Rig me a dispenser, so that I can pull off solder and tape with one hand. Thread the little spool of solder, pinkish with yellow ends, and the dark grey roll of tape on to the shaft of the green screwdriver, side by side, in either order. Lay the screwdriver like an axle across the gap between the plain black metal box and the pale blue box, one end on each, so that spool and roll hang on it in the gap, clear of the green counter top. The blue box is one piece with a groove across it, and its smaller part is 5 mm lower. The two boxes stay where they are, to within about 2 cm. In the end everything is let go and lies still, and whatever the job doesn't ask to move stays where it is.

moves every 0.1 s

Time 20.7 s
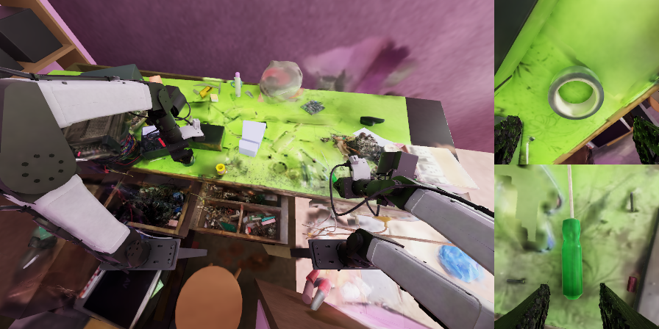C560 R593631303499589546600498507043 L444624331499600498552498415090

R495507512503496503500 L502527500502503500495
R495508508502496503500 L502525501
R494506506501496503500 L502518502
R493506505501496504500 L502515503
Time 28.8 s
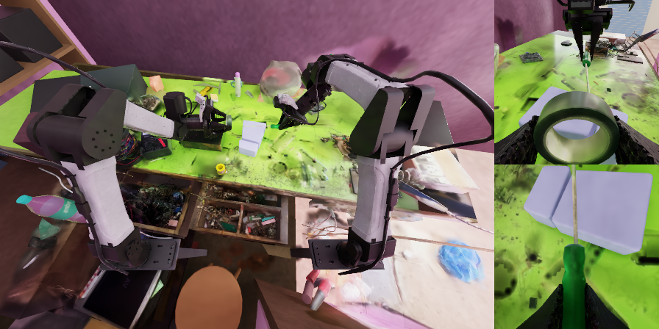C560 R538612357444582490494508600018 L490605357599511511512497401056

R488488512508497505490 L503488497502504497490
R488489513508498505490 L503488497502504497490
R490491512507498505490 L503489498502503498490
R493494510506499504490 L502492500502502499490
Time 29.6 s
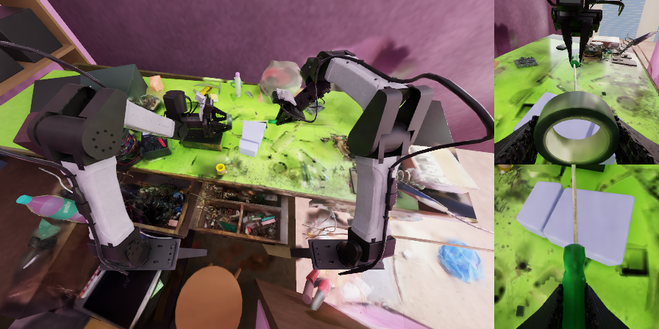C560 R535609360441580495492500600017 L491603355599509508508497400056

L500496502
R501502499 L500498501
R501502499
R501502499
R501502498
R501502498
R501502498
R501501498
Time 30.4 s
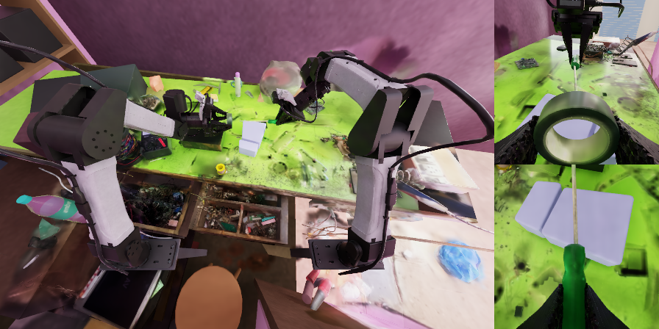C560 R535609361441580495492500600017 L491603356599509508508498400056

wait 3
L505499502
L511500503
L518500505
L523503506
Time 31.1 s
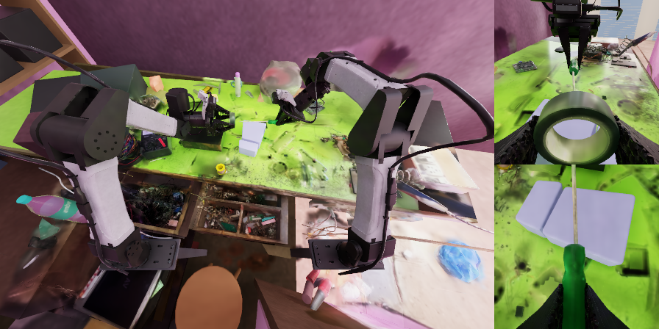C560 R535609360441580495492501600017 L494601356599508506507500400056

L526507507
L528512508498498500490
L528518509497497500490
L526520509496497500490
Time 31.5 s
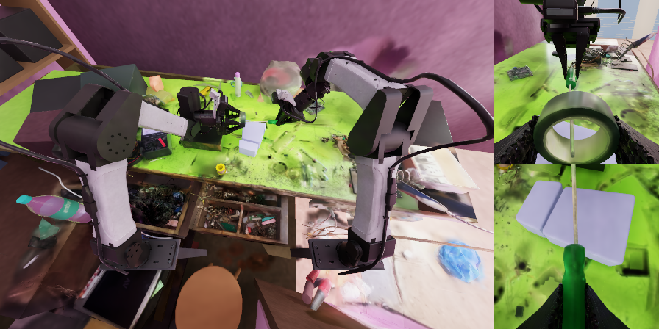C560 R535609360441580495492501600017 L504601356600508505505501400056

L521518509497496500490
L517516510497496500490
L513515509498496500490
L510516509498496500490
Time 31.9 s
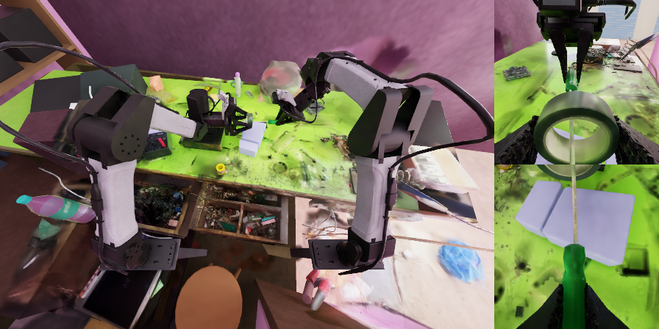C560 R535609360441580495492501600017 L509603356600508505505500400056

L509516507498497501490
L508516507498497501490
L508516507498497500490
L508517506498497500490
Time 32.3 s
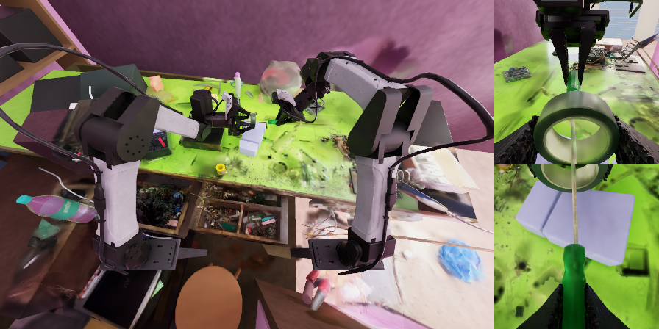C560 R535609360441580495492501600017 L513604357599508506506500400056

L506518506497498501490
L504516505498498501490
L502512505498498500490
L500514505498497501490
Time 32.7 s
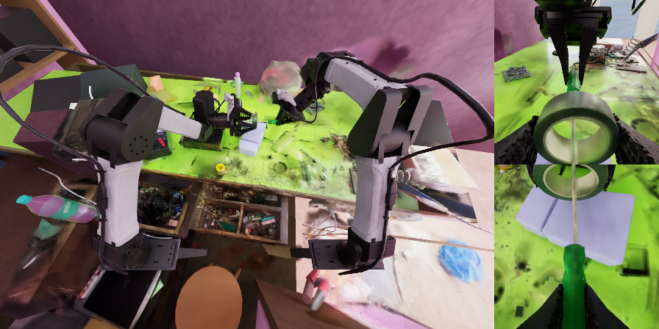C560 R535609360441580495492501600018 L514604357599508506506500400056

L500514504497498501490
L500514504497498501490
L500512503
L500508502
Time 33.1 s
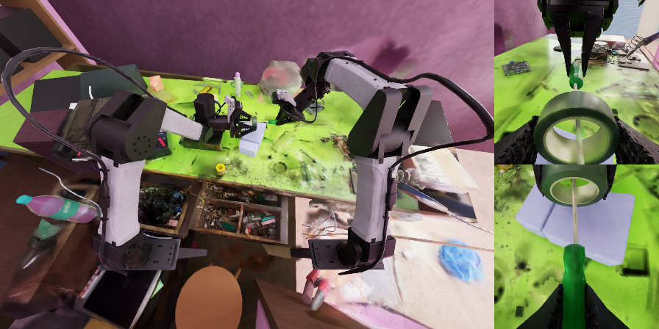C560 R535609360441580495492501600018 L514608358599510507508498400056

L500502502
hold
L500498501
hold
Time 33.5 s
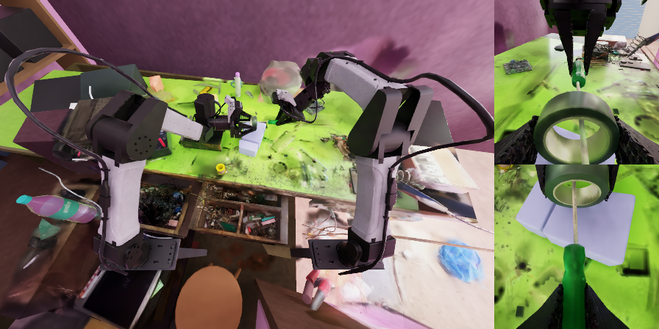C560 R535609360441580494492501600018 L514608358599509508508498400056

hold
hold
L500500499500500500523
L500500499500500500523
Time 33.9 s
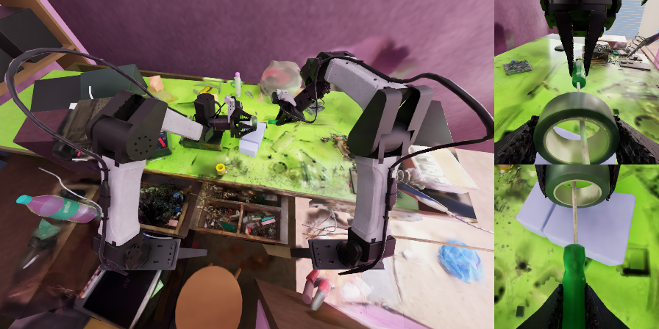C560 R535609360441580494492501600018 L514608358599509508508498400067

L500500499500500500520
hold
hold
hold
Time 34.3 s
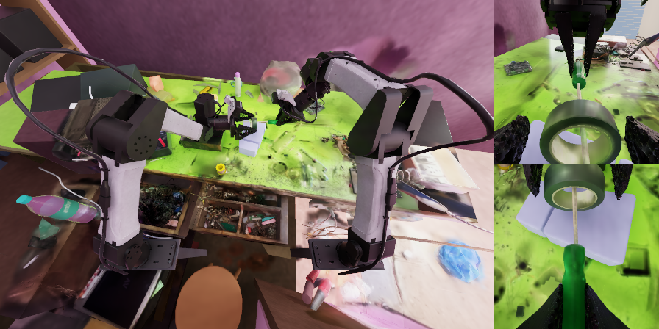C560 R535609360441580494492501600018 L514608359599509508508498400078

L485500498499499503500
L470499497498499506500
L472499496498499506500
L467492495497498511500
L467484493497498515500
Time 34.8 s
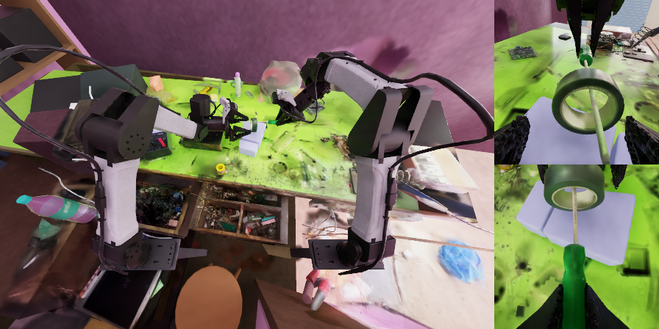C560 R535609360441580494492501600018 L507611359598517510511494401078

L466483489495497520500
L463486490494496524500
L463493488493495526500
L464498485492495527500
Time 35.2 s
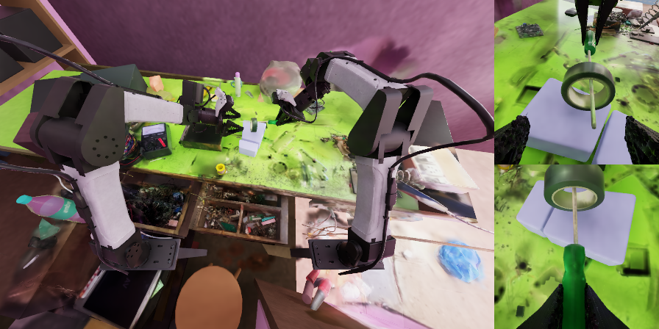C560 R535609360441580494492501600018 L500607359593534513517493402078

L467502477490495527500
L469501474491495527500
L473500470491496527500
L477498467492496526500
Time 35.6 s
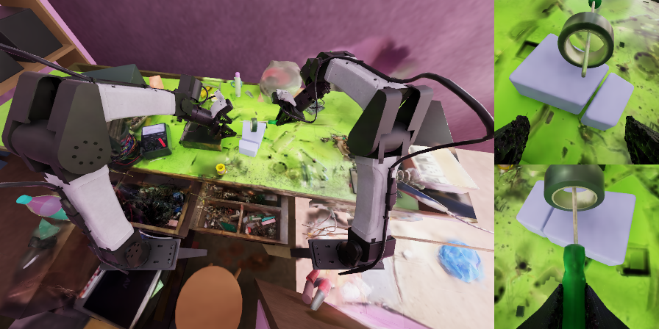C560 R535609360441580494492501600018 L491612354578561515527489404078

L481498464493496526500
L485499460493497526500
L484500459492496526500
L482503458491495526500
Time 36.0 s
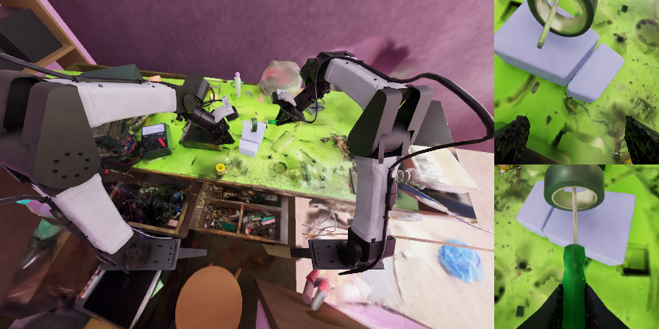C560 R535609360441580494492501600018 L490613347562577514531491405078

L480505458490494527495
L479505457489493527495
L478505457489492527500
L477502458490491527500
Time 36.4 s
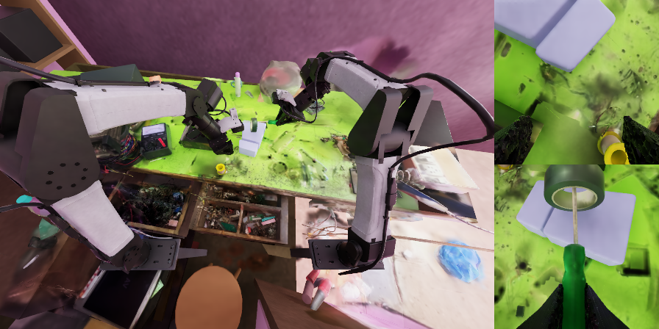C560 R535609360441580494492501600018 L488619336537592508538493408074

L479495469493493519500
L480492472494493518500
L481491475495494516500
L483490475495494516500
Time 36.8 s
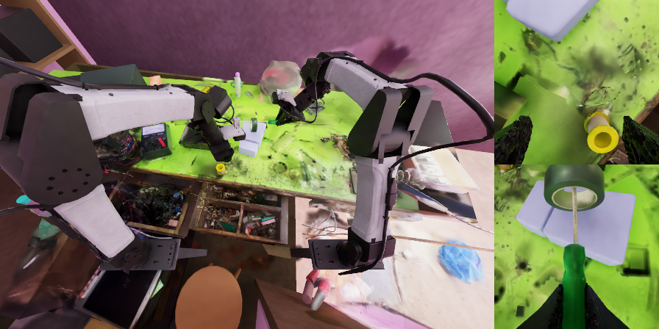C560 R535609360441580494492501600018 L485621330522597506544495410074

L486489478496496512500
L486490480495496511500
L485491482495496510500
L487492481495497510500
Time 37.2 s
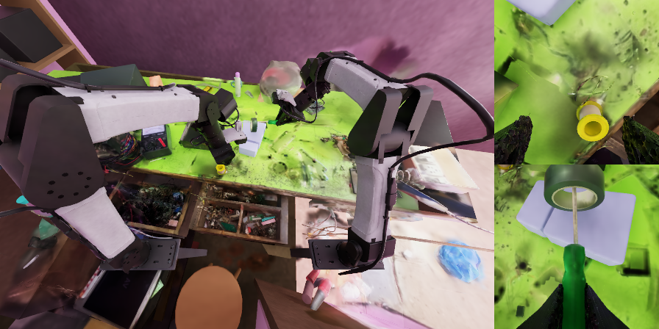C560 R535609360441580494492501600018 L484621327512599505547498412074

L487494480495497510500
L487496479494497511500
L486497480494497511500
L487497482494498510500
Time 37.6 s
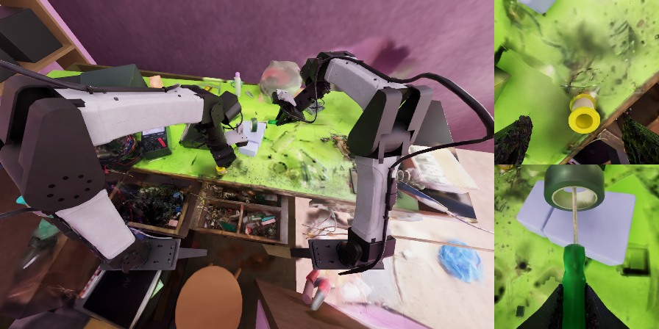C560 R535609360441580494492501600018 L484621324506600504549500413074

L487498484494499508500
L487498486494499507500
L488499488495499506500
L489499488495499505500
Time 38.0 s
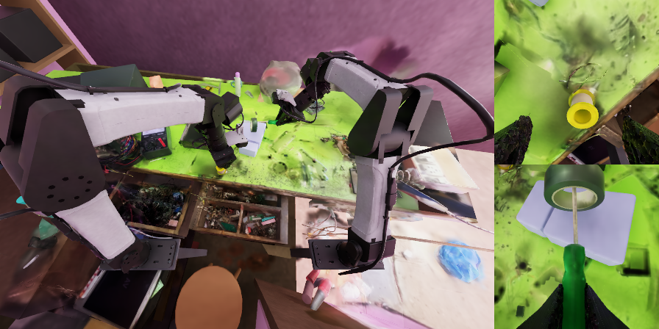C560 R535609360441580494492501600018 L483621323504600503550501413074

L490499488495500505500
L491499489495500504500
L493499491496500503500
L495499494497500502500
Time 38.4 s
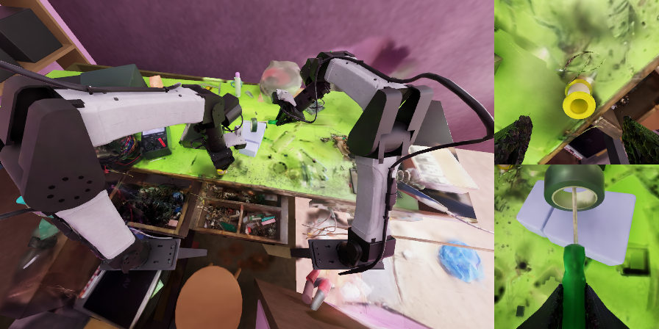C560 R535609360441580494492501600018 L481620321500600500550500413074

L497499497
hold
hold
hold
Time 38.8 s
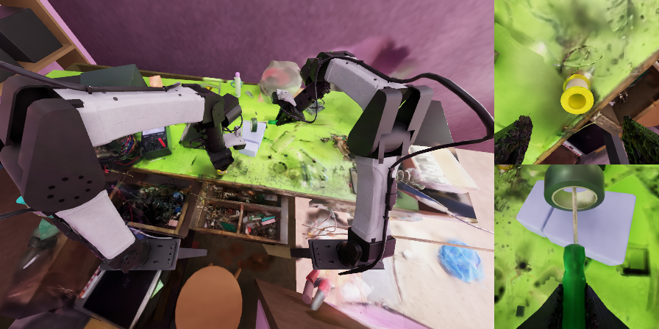C560 R535609360441580494492501600018 L480620320499600498550499413074

hold
L500513499500500500485
L500523498500500500485
L499531497501500500492
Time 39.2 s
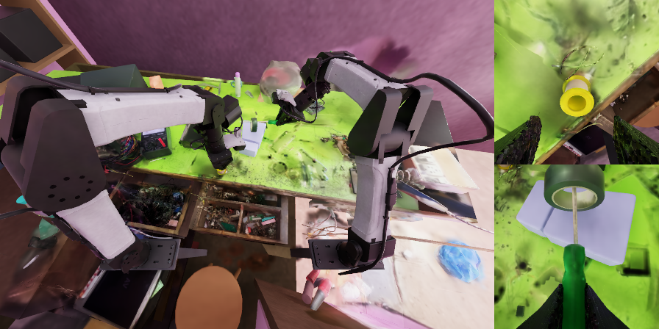C560 R535609360441580494492501600018 L480621320499600498550499413059

L500527497
L502524500
L504520503503500498500
L503521502
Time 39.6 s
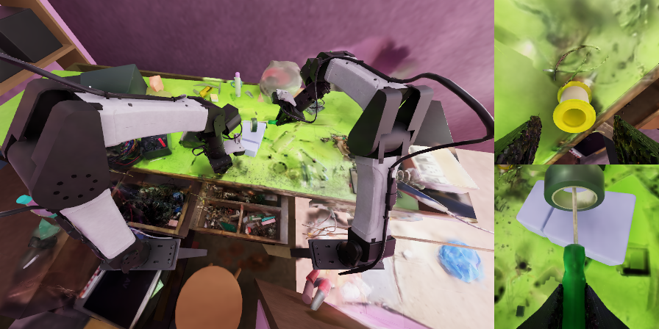C560 R535609360441580494492501600018 L480628319499600498550499413059

L502518501
L502516501
L502515501
L501516500
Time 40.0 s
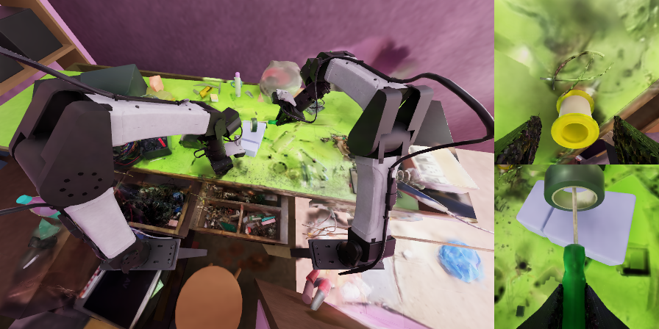C560 R535609360441580494492501600018 L480631319499600498550499413059

L500517499
L500517499
L500514499
L500511500
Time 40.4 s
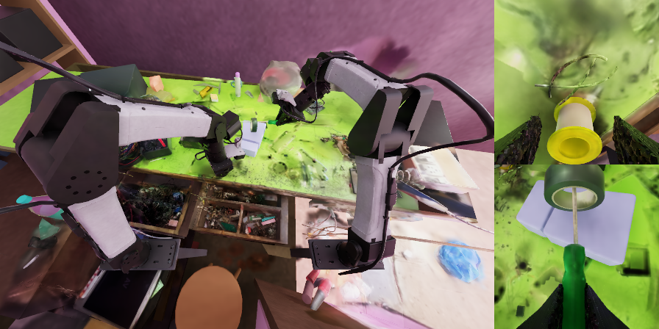C560 R535609360441580494492501600018 L480634319499600498550499413059

L500509500
L500508499
L500508499
L500508498
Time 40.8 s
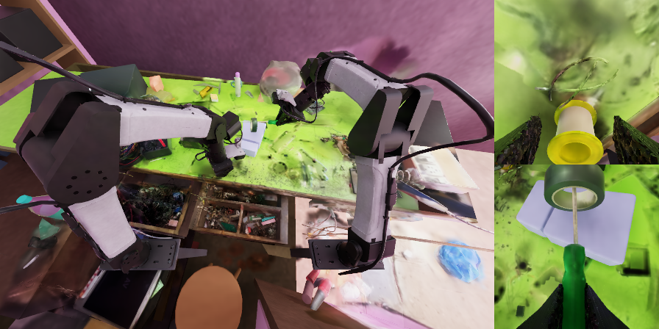C560 R535609360441580494492501600018 L480634319499600499550499413059

L500507498
L500504499
hold
hold
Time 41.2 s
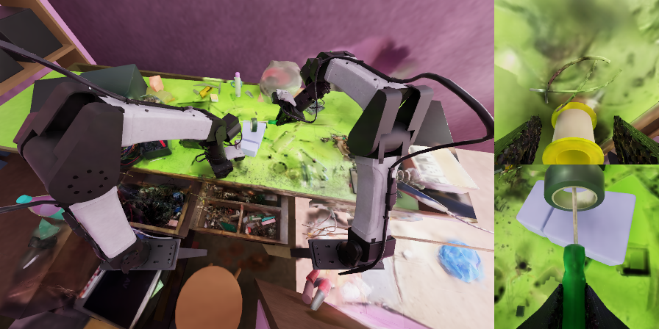C560 R535609360441580494492501600018 L480636319499600499550500413059

hold
L501501500500500500489
L502502500499500500489
L502502500499500500460
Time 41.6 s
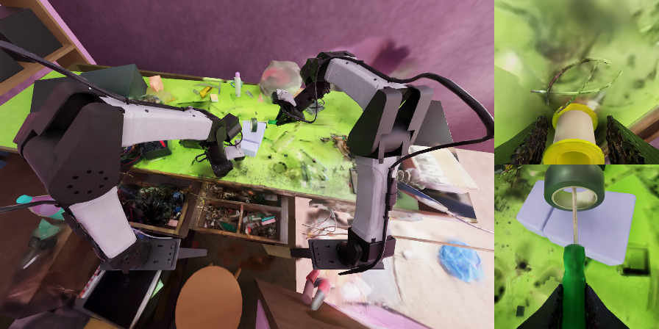C560 R535609360441580494492501600018 L480636319499600500550500413041

L501502501499500500460
L501502500499500500467
L501502500499500500467
L501502500499500500467
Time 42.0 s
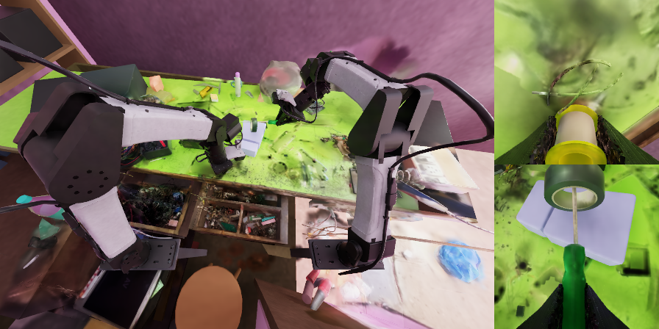C560 R535609360441580494492501600018 L480636319499600500550501413034

L501491501501502492490
L502480502504504485490
L503469502506506478490
L506459505507507474490
L511451513510508470490
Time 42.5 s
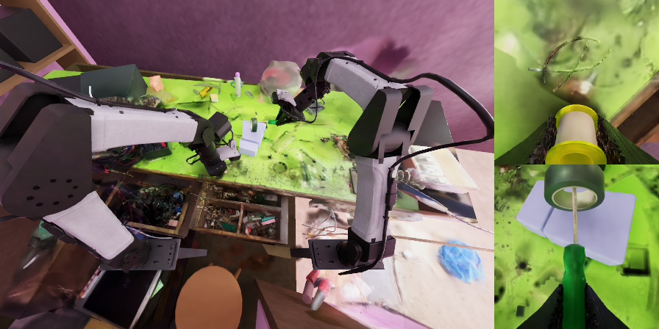C560 R535609360441580494492501600018 L478632318513599501548495412034

L515449517512509468490
L516452517513510468490
L516454517513511469490
L516455520513511468490
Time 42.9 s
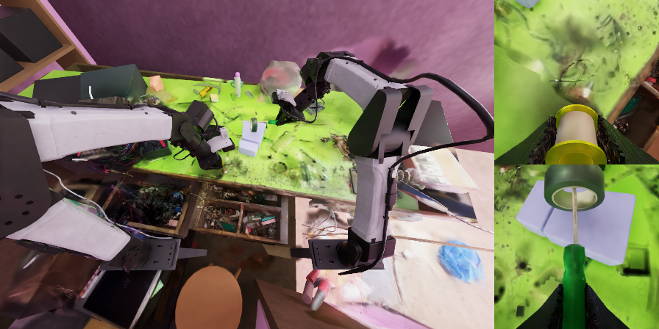C560 R535609360441580494492501600018 L479625320535594506543490411034

L517454523514511468490
L517455526515511467490
L518455527516512467490
L518456530517512466490
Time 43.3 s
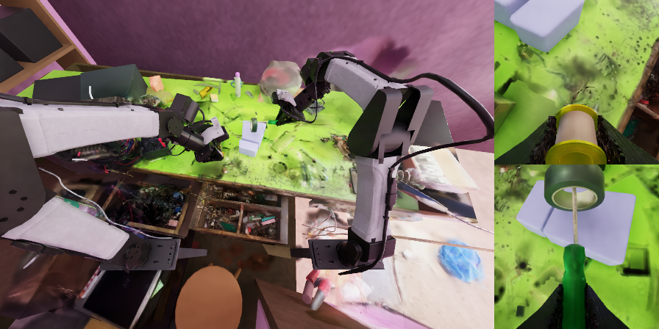C560 R535609360441580494492501600018 L481619327558581510536485408034

L518458532518512467490
L518465533517512467490
L517471534515512468490
L516471536516511468490
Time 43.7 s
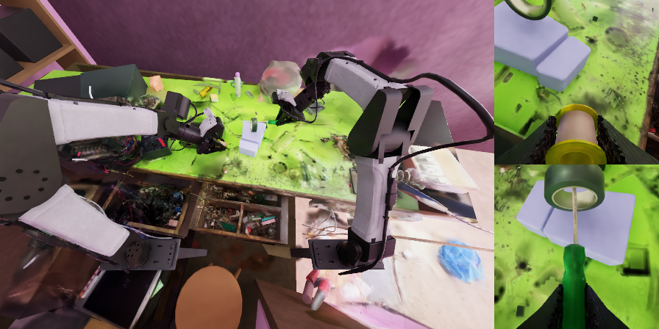C560 R535609360441580494492501600018 L485615336579560512526485405034

L515466539517511467490
L514460540519510468490
L512458538518509470490
L510457533517508474490
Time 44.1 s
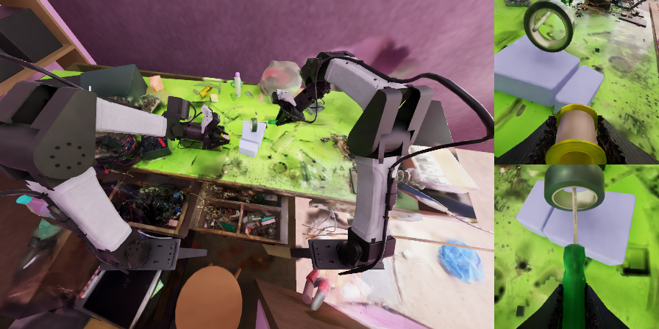C560 R535609360441580494492501600018 L488614345592538512518486403034

L506460525515507480490
L504462521514507483490
L502465520512506485490
L501469520511505486490
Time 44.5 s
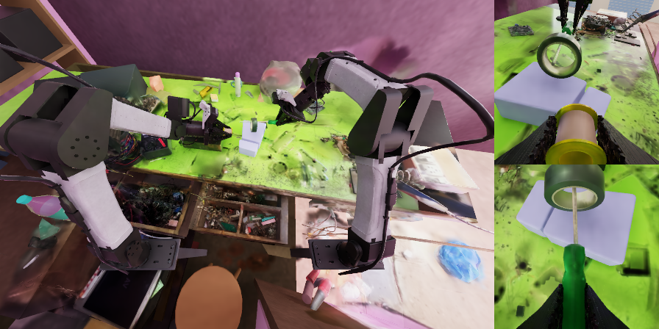C560 R535609360441580494492501600018 L490611349596526511514490401034

L500472518510505487490
L500473517510505487490
L499472517511505488490
L498472516511504489490
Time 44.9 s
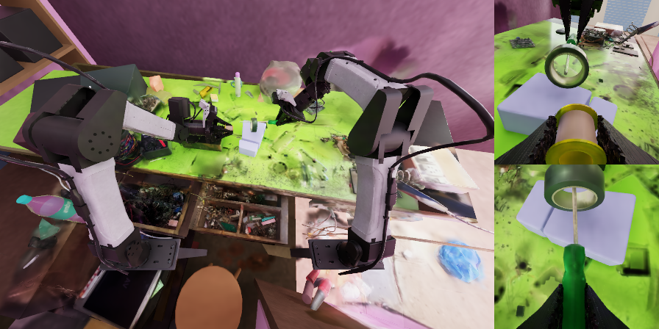C560 R535609360441580494492501600018 L491610352598516510511490401034

L497473513510504491490
L497474511509503494490
L496476509509503495490
L496479508508502496490
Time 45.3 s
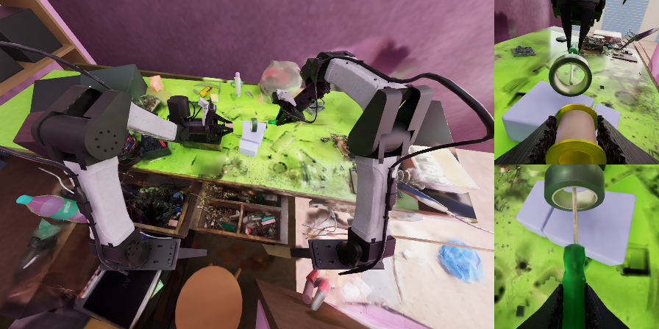C560 R535609360441580494492501600018 L492608354599512509510492401034

L496481507508502497490
L495482507507502497490
L496485506506502498490
L497490503504501498490
